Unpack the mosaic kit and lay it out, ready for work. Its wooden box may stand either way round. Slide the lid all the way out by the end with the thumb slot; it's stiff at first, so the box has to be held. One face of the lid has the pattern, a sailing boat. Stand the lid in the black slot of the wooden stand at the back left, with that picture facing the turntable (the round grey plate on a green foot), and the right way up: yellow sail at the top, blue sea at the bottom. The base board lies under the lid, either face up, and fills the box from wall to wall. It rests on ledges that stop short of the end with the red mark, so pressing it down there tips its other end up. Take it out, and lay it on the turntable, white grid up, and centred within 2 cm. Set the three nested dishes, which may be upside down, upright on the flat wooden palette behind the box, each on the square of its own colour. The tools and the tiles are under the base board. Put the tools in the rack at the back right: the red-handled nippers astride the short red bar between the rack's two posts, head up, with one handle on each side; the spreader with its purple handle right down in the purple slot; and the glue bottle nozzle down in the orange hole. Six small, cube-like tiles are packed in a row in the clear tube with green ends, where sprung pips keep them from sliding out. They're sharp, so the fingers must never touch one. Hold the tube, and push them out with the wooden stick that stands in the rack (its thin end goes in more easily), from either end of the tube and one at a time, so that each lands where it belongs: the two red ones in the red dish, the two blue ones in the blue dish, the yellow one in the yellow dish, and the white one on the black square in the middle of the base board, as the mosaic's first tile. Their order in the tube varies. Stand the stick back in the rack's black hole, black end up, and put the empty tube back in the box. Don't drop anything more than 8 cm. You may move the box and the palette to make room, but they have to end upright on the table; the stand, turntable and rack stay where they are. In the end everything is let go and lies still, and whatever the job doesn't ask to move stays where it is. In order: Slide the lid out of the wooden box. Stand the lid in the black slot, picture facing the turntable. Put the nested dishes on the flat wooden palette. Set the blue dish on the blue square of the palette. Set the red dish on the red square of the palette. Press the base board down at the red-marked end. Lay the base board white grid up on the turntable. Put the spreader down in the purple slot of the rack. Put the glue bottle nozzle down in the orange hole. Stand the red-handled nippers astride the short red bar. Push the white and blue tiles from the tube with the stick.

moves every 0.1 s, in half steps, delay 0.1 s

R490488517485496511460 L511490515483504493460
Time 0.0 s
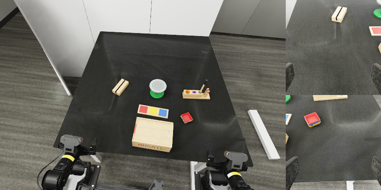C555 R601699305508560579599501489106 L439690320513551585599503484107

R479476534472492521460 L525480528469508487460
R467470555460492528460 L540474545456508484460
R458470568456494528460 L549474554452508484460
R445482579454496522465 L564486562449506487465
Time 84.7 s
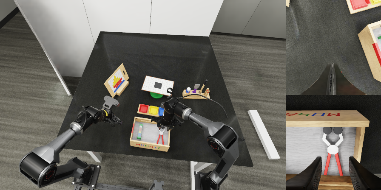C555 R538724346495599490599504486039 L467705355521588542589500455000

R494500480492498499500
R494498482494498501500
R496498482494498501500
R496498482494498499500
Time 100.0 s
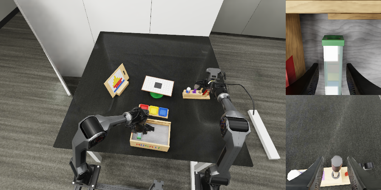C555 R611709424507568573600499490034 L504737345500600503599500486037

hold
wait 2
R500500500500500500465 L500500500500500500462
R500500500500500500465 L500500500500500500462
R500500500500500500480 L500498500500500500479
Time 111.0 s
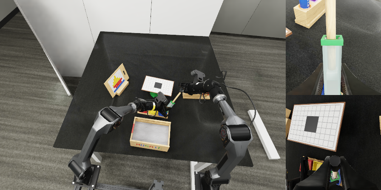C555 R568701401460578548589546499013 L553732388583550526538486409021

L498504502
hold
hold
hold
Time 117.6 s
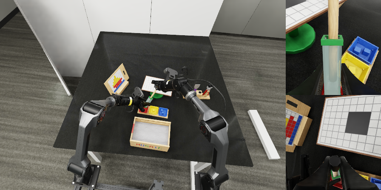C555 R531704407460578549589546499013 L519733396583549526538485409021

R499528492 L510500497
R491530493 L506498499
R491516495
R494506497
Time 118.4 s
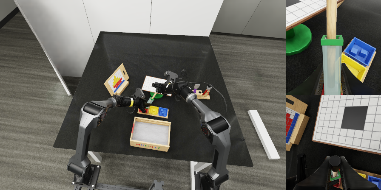C555 R531708406461577550589546499013 L520733395583550526538485409021

R496502498 L502496500
R496502498
hold
hold
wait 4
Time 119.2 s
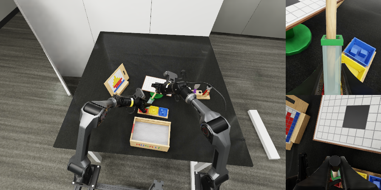C555 R531708405460577549589546500013 L520733395583550526538485409021

hold
R507468511506502495490 L503472516510498495490
R510436519511502491490 L509448531519496492490
R511410527519504486490 L514428547527494488490
R513400529525504484490 L517422555529494485490
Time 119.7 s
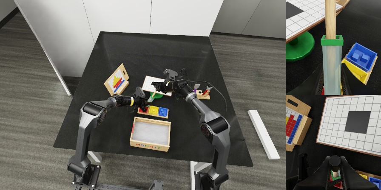C555 R531700407463576553590543502013 L521727399584544531539491408021

R515402529531504483490 L519424556531492485490
R517406529532502481490 L523426558533494483490
R521416528534500481490 L530430564537494483490
R525418530538498480490 L536436567538494480490
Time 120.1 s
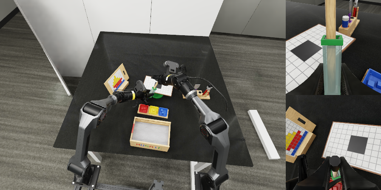C555 R532688412468570564593535508013 L524715408586532541542503409021

R533436531544496480490 L547456570538496480490
R539448531548490478490 L551468574540496478490
R542478524550486477490 L556494567540496478490
R544502520546484480490 L558516559538496480490
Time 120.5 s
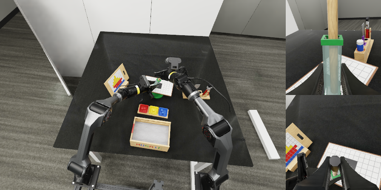C555 R538679417473555579596518520013 L534707421587509548546522414021

R529504511531488487490 L535520537525498488490
R514496505517494492490 L514514519511498493490
R506486501510498497490 L501504508
R504480500506500499490 L499498506
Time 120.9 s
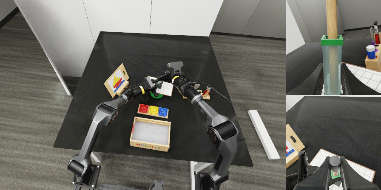C555 R541682419471547583596510527013 L539710425587500550548529417021

R504484500 L498502504
R504486500 L500504502
R504490500 L498506502
R502492500 L498504502
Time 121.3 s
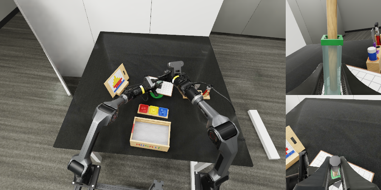C555 R541680419471546584596510527013 L539710426587499550548529417021

R502496502
hold
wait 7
R500508502
R502518502502500500490
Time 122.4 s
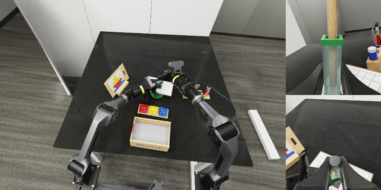C555 R542680419471545584596509527013 L539710426587499550548529417021

R500526504
R498532504
R499534506
R497538506
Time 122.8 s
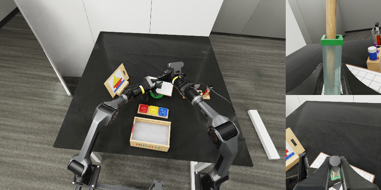C555 R541681419471543585596510528013 L539710426587499550548528417021

R499536506
R498528502
R500522502
R500520500
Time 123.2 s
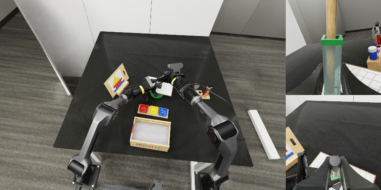C555 R541683420471543585596510528013 L538710426587499550548528417021

R500522502
R500522502
R500518500
R502514500
R502506500
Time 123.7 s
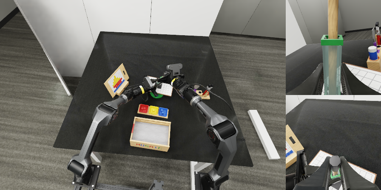C555 R541685420471544585596509528013 L538710426587499550548528417021

hold
hold
hold
R505474493
R511444487
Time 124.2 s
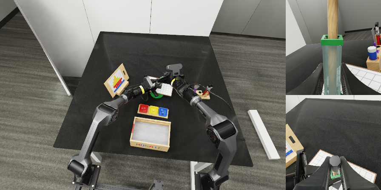C555 R541685420471544585596509528013 L539710426587499550548528417021

R516418478
R518394474
R518384472 L496500502
R518384472 L496500502
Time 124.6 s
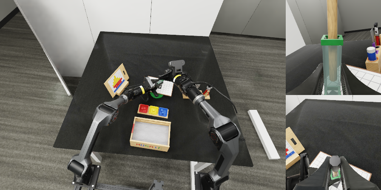C555 R543676418472546584596509527013 L539710425587499549548528417021

R530398495512500501490 L496500502
R542408518522498498490
R573430552533502493490 L498470496493486509490
R606436579547506486490 L499440488486472517490
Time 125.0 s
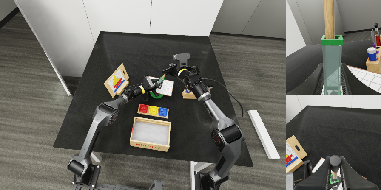C555 R546664418470543585595511528012 L539709426586500551549528418021

R641448592548514478490 L486434459473460531490
R673466595545522466490 L478430430465454539490
R697498589532528457486 L465458399458460544490
R717522585521532448483 L451484382454464544490
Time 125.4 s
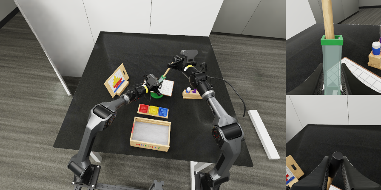C555 R556659428472527592596516525021 L538701416569529567561525425021

R730550573505532443480 L436518375450470545490
R734566561491532443481 L421544381444472545490
R659580522470524479488 L438568369442484545490
R598586499460518500488 L455582356442494545490
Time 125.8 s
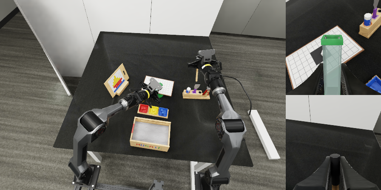C555 R594671439498535593599490506012 L527703396547562563568521429021

R580596479449518509488 L460580349444500545490
R577604463441520513490 L460574351446504545490
R562596450441522517490 L462566349446508543490
R545582446446522519490 L462562347444510543490
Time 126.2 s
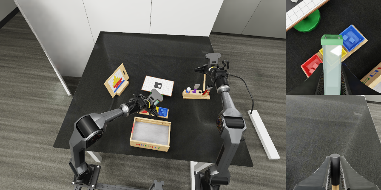C555 R606687435505559580600493499012 L522713375531585543564514425021

R524564458463514515490 L463552355447512541490
R512550473479508510490 L465542363451514539490
R503526488493504507490 L474528392461514532490
R495512494496502504490 L480522413468512525490
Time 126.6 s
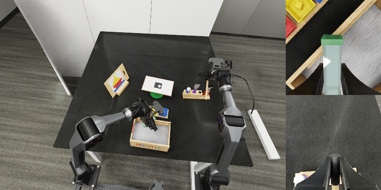C555 R612698428508575566600498491012 L517720352514598515558504419021

R494500499 L487516447482508518490
R494494501 L491514471489506511490
R492494501 L495510486495504507490
R492494501 L495508492496504504490
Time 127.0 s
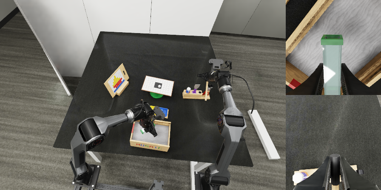C555 R612699428508576565599498490012 L515721345507600505555500417021

R494496501 L495508494499504506490
R496496500 L495508494499504506490
R496496500 L495508494
R496496500 L496506496
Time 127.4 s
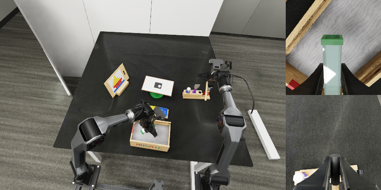C555 R612699428507576565599499490012 L515722344507600504555500416021

R498496500
R500496500
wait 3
R493476485506500503490 L500520500498500502490
R485454467511500507490 L498540500495500507490
R479428446521500510490 L498556500495500507490
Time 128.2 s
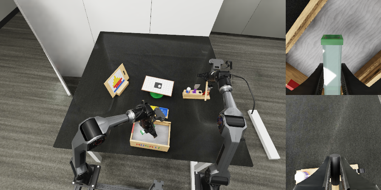C555 R611698426506576565599500490012 L515724344505600503554500416021

R474408434531500513490 L500560500
R480414436543502512490 L502552504
R487424441549506510490 L503544506
R503450468556508501490 L503536506
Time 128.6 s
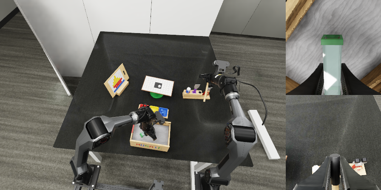C555 R607684415502564577599510490012 L514733343501600501553500415021

R517468488560512495490 L503530506
R528490522563512486490 L501518506
R532504541562510480490 L501510506
R528520560562506474490 L500504504
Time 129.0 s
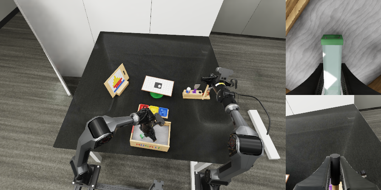C555 R609680414508536593598513487012 L515736343501600501553500415021

R518540569558502471490 L498504504
R505556560550498471490 L499504506
R496560549542494472490 L501504506
R493554529528494479490 L500504504
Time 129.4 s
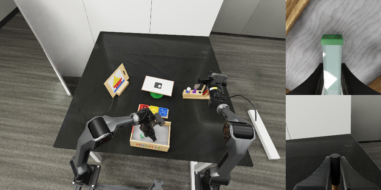C555 R612688425512505599599505488012 L515737343502600501553500415021

R493546515519496484490 L498504502
R496524504511498491490 L498504502
R498510500505498493490
R498502498501498494490
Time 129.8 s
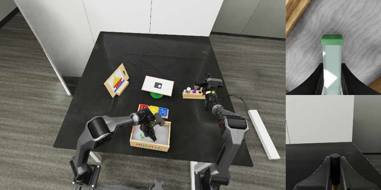C555 R611695428511495599599500489012 L515737343503600502553500415021

R498502496501498494490
R500504496
R500502496
R500504498
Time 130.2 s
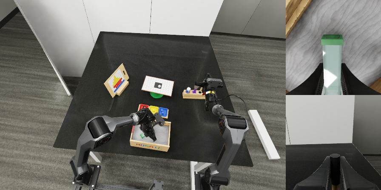C555 R611694428510493599600499490012 L515737343503600502553500415021

R498506498
R498506498
R500506500
hold
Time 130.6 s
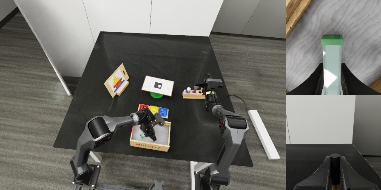C555 R611695428509493599600498490012 L515737343503600502553500415021

hold
hold
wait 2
R500506498 L498500500500500500516
R502514498502500498490 L498500500500498500516
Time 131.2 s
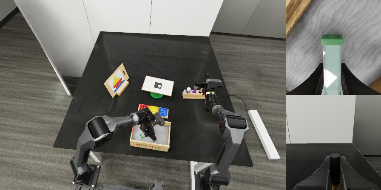C555 R611695428509494599600498490012 L515737343503600502553500415022

R502518498 L500474498500500500512
R502518500 L506442495
R500512502 L506410497505502493500
R500508502 L508384497509502487500
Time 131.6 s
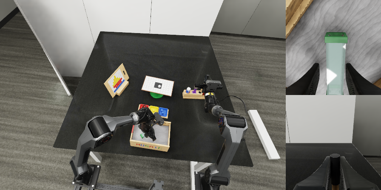C555 R611698428509493599600497490012 L514735344501600501554500416035

R500506504 L510386499509502485500
R501508506 L510400497509502487500
R500512502502500500490 L508432495505502491500
R498516498504500500490 L507454493503502494500
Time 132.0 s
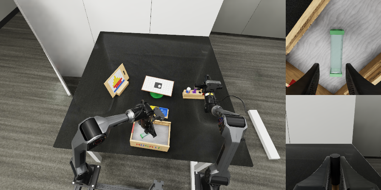C555 R611698428509491599599497490012 L514721345506600504555500416035

R499524492506500499490 L507468493503502494500
R499532488506500499490 L507470493503502494500
R499540488 L507470493503502494500
R499550490 L507478493
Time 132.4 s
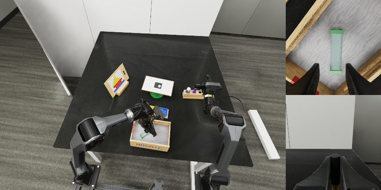C555 R611697427509484598599497490012 L514720344507600505555500416035

R500550496494500501490 L506486495
R500548498490500501490 L504492498
R500548500488500501490
R500548502486500501490
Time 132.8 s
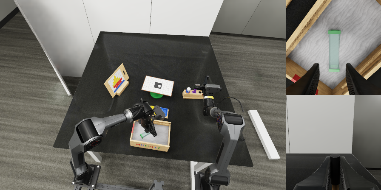C555 R611697426509479597599497490012 L515717344508599506554500416035

R500548502484500501490
R500548502484500501490
R500546502486500501490
R500542500486500501490
R500538500488500501490
R500538500488500501490
R500536500488500501490
R500534500488500501490
R500536500488500501490
R500534500488500501490
R500534500488500501490
R500534502488500501490
R500534502488500501490
R500532502490500501490
R500532502490500503490
R500532500490500503490
R500532500490500501490
R500532502490500501490
R500530502490500503490
R500530502490500503490
R500532502490500501490
R500532502490500501490
R500532502490500503490
R498518502486500503490 L509504533510494495500
R496506504484500503490 L518510565521490490500
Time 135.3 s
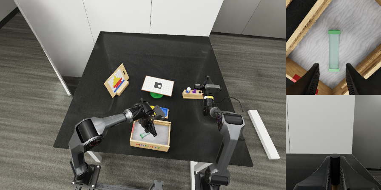C555 R611697426509479597599497490012 L515717344509599506554500416035

R495496507480500504490 L530512610535484483500
R495484507480500504490 L537516643546480476500
R494478503484500503490 L543510661550482471500
R492470499490500503490 L545502665553484467500
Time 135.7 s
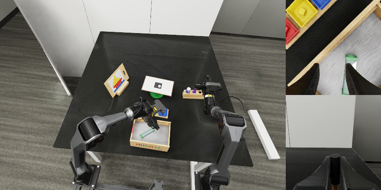C555 R611698427509488599599496490013 L520718359518595524562509422035

R492470499 L551492662553490463500
R492470499 L555484660554496459500
R494470499 L566474651554506451500
R494470499506500501490 L573466642553514445500
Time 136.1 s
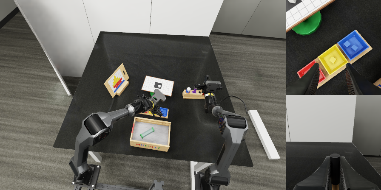C555 R611698427509494599599496491013 L528717385534579552569516430035

R494470499506500501490 L578464609547530440500
R494470499506500501490 L581464579541542438500
R494470499506500501490 L573476531527554441500
R496474498506500501490 L566488496515562444500
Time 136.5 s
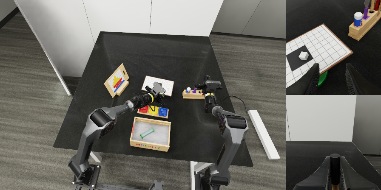C555 R611698427509495599599496491013 L540712403563547561564512424035

R496476498508500501490 L547502470504558457500
R498476500508500501490 L532508459497550468500
R498478500508500499490 L515508468496532482500
R502474500508500499490 L506506481497518490500
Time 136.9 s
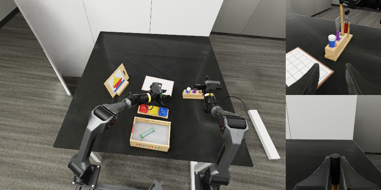C555 R610698426509497600600496491013 L548711400588527539540501408035

R504476500508500499490 L501506494500508496500
R502476502508500499490 L500508498
R502478500508500499490 L498510500
R504480500508500499490 L498510500
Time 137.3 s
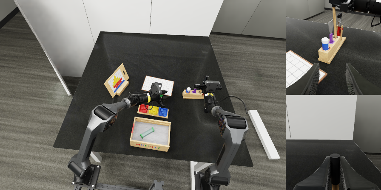C555 R610698426509496600600496491013 L549711399590525537538500407035

R502482502 L498508500
R502488502 L500504498
R500492502
hold
